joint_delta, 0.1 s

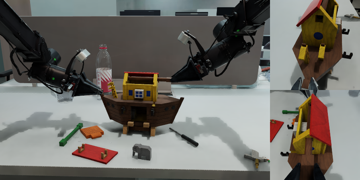R joints 8 114 94 -44 -55 -62, 434 -105 162, 12 85 -52, 99 -14 1, 16. L joints -3 128 98 -39 68 71, 464 118 115, 7 -94 -35, -100 -7 0, 10. Camera -223 -18 306, 96 4 -26, 4 -100 0

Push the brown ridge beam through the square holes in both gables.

R503504502507498506484 L500500500500500500490
